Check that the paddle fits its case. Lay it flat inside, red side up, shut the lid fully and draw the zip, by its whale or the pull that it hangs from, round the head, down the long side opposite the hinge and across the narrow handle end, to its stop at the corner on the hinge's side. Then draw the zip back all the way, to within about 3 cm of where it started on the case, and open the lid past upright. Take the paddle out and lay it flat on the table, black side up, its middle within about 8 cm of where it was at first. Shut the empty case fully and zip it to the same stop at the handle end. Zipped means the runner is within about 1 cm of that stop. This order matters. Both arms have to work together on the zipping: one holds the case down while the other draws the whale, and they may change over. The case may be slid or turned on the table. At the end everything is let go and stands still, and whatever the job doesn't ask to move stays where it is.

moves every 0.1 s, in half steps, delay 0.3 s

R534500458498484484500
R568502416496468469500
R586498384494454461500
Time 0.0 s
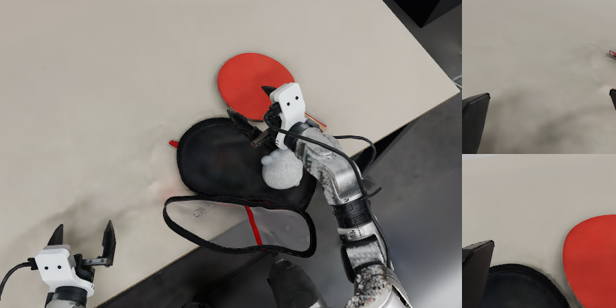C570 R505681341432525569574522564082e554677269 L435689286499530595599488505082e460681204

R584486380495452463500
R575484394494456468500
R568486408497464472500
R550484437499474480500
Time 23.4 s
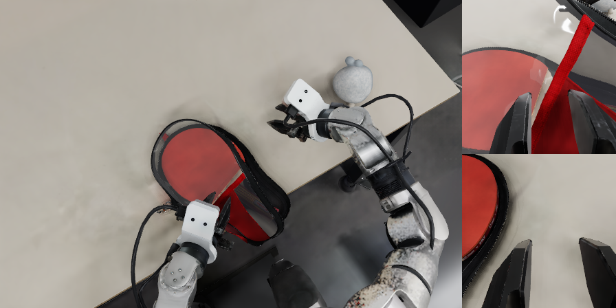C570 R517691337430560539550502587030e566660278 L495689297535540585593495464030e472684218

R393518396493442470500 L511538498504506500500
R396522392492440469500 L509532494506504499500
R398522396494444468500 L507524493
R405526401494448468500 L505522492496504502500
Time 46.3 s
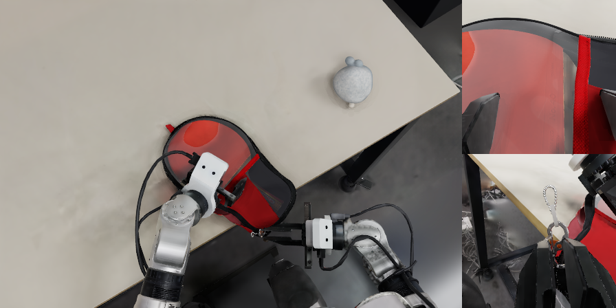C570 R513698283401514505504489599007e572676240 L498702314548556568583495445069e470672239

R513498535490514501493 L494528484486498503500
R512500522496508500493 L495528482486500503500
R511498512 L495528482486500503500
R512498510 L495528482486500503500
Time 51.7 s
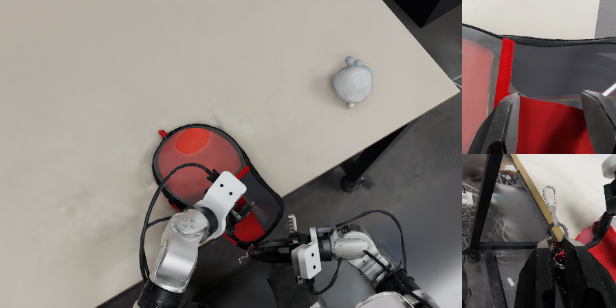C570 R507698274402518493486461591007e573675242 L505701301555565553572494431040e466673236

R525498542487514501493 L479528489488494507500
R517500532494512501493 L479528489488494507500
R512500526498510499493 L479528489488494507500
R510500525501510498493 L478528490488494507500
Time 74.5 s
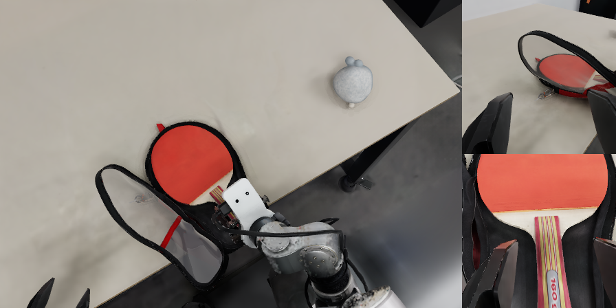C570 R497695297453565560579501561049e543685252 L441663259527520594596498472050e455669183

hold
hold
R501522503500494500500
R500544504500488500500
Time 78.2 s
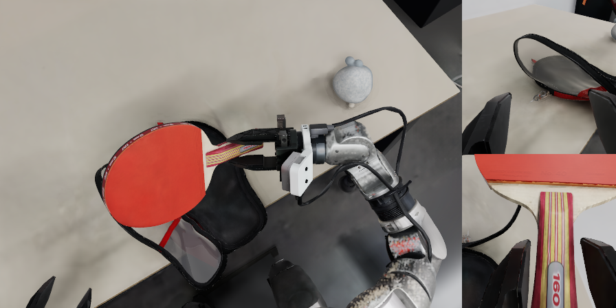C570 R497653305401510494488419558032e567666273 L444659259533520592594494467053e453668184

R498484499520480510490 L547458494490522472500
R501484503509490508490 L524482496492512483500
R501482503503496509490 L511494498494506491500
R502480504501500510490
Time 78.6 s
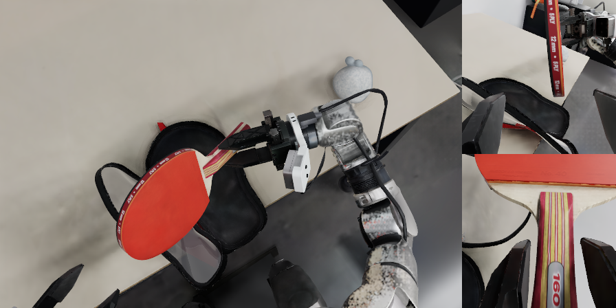C570 R494653303404512474479408534032e558664280 L457644259556514582582474448060e445661190

R502478504501500510490
R501476506499502509490
R501478506499502509490
R501482506500502507490
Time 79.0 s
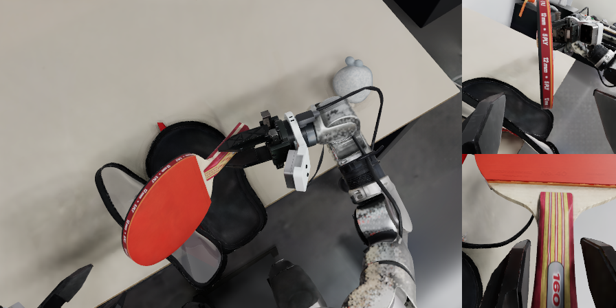C570 R494654303405513471478407530032e556664282 L460643259560514579578469446060e444659191

R501484503
R499492502
R500496500
hold
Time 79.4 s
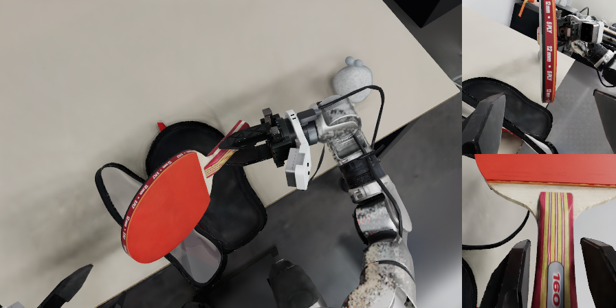C570 R495652303405510471481407531032e556664282 L460643259560514579578468446060e444659191

hold
hold
hold
L524502525500500500492
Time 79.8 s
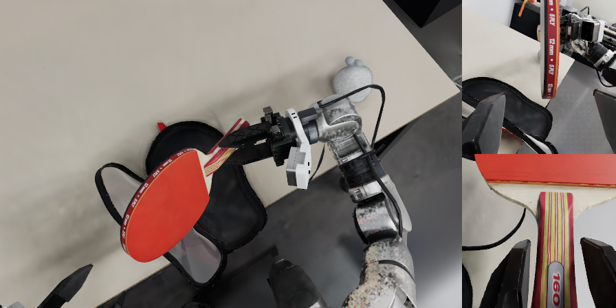C570 R494651304405509471482406530032e556664282 L460643259560514579578468446060e444659192

L547504549500500500492
L564510563501502498487
L563516564498502499491
L553516558498502499487
L546514551498502499491
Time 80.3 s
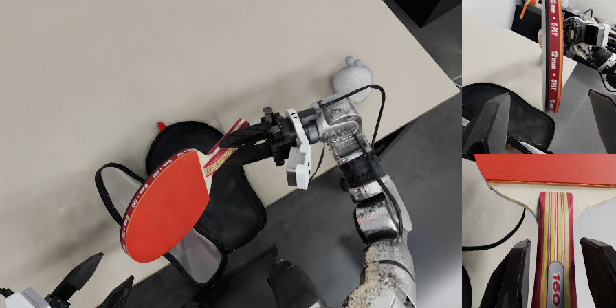C570 R494651303405509471482406530032e556663282 L464642264559513579579469447051e443660196

L528510530498502499460
L515504514498502499464
L505500503500500500478
L506498499501502498487
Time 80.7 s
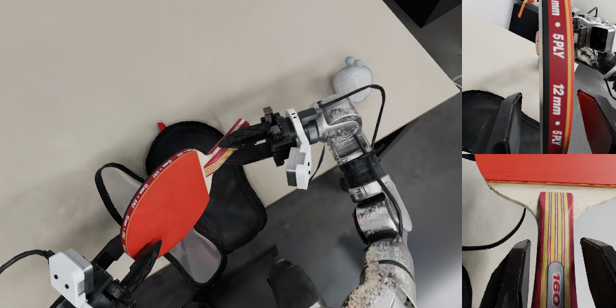C570 R494651303405509471482406530032e556663282 L472645274560514579578469446030e442662204

L506498499501502498487
L506498499501502498487
L506498499
L506498499
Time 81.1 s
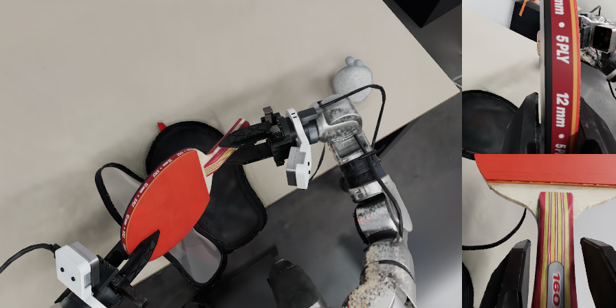C570 R495651304405509472482407531032e556664282 L473645275559515579579468447014e442662206

L504498498
L504498498
hold
hold
hold
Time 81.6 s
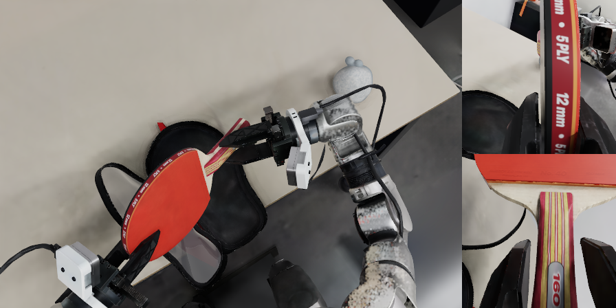C570 R495651304404509472482407531032e556663282 L473645275559515579579469447014e442663206

R500500500500498500532
R500500500500498500532
R500502500498500499528
R502508501498500496508 L487502509501494503490
R502506501 L488502507501494503490
R502504501 L490500505
R499502502 L493500503
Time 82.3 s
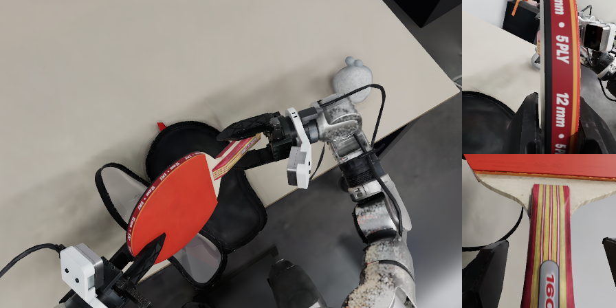C570 R494650304405508471483406530062e555663282 L475645274562514577576467444014e442663206

R499500502496500495500 L496498502516502520490
R501500503493500493500 L497498501530506538490
R502500501490498489500 L496500502552508564490
R501498498490496486500 L497500501562512580490
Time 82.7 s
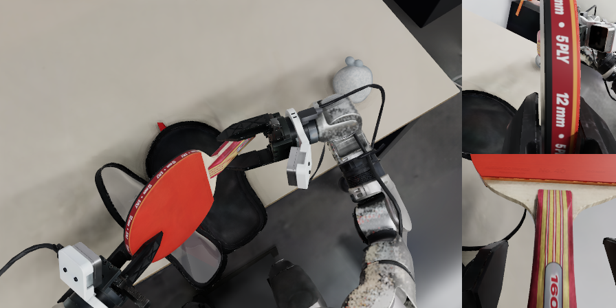C570 R495651304405509471482406530063e556663282 L474645275561514578578469445014e443663206

R501498498487496482500e517470511 L499500502571514593490
R501498498487496482500e519466512 L502500501574516600490
R500500500486496481500 L502502501576516601490
R498500499484496485500 L502502501576516601490
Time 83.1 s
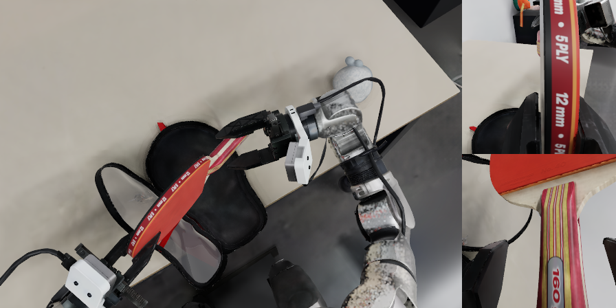C570 R495651304406513470476409535063e556662283 L473645275561513578579505438014e444665205

R502500501485498483500 L502504501574516600490
R503500502485498483500 L502504501574516600490
R502498501486496481500 L502504501575516598490
R502498501486496481500e505466510 L502502501575518598490
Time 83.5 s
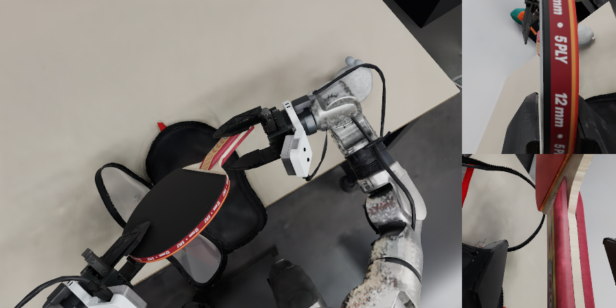C570 R495651304409522466464417542063e558656285 L473644275561513578544576453014e445667203

R504500505486498481500e506464509 L502502501571516593490
R505502503485500483500 L502500501570516590490
R501502503485500486500 L503502499558514573490
R502500504487500487500 L500500500546512558490
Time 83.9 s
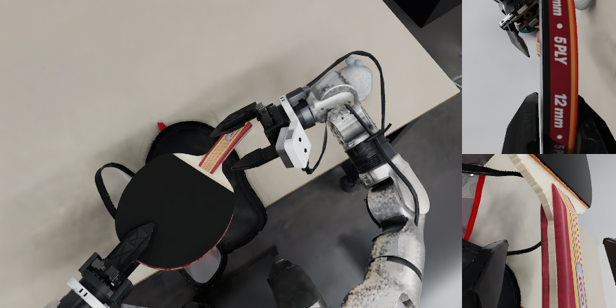C570 R495651304413530461454425547063e558653286 L473645275560515578486599492014e445668207

R502496504493500493500 L500498500532508539490
R502496504 L500496500523504527490
R502496504e504486500 L502496501513502513490
R502496504e504486500 L502492501508502503490
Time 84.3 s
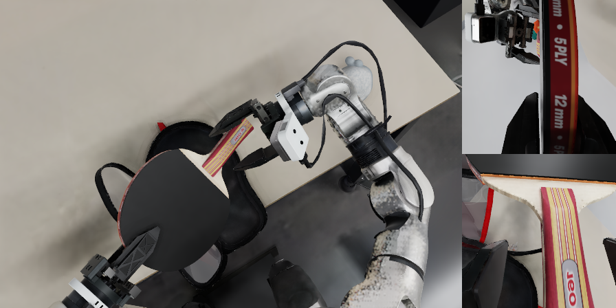C570 R495652304416534458447433552063e558649287 L474645275560516578446580525014e445667212

R501496503 L504490500
R499496502 L504490500
R501496503 L504490500
L504490500
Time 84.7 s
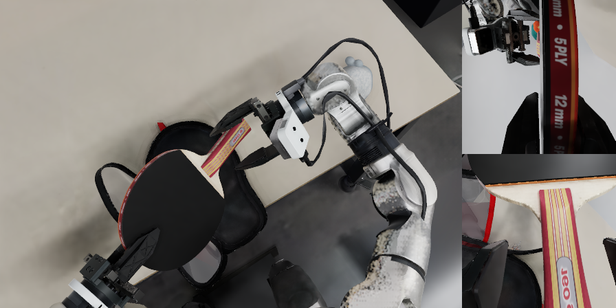C570 R495652304416535457446435553063e558648288 L473646275559517579438572531014e446667214

L503492502
L503494499
hold
hold
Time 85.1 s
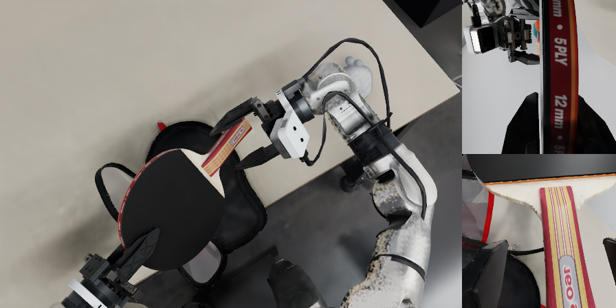C570 R495651304416534458447434553063e558648288 L473645275560516579439573532014e446667214

hold
hold
R491496496505494496487
R480492494510488495487
